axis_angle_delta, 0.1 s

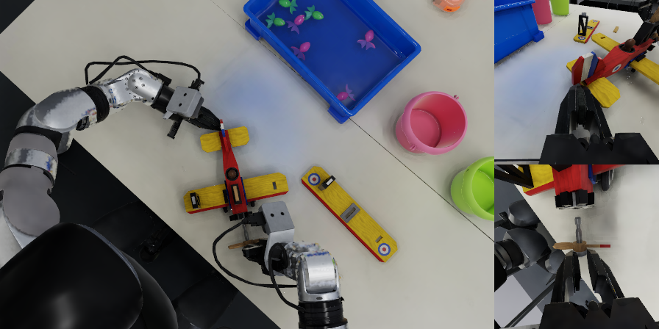R 162 -109 52, -27 43 -86, 68 -55 -49, 18. L 297 96 36, 27 -87 -41, -95 -30 1, 0. Camera 192 -68 905, 10 8 -99, 65 -76 0

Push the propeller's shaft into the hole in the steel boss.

right position: 0.2 0.5 0.1; rotation: 0.51 0.09 -0.85 1.7; gripper: 0.0
left rotation: -0.61 0.36 0.70 0.1
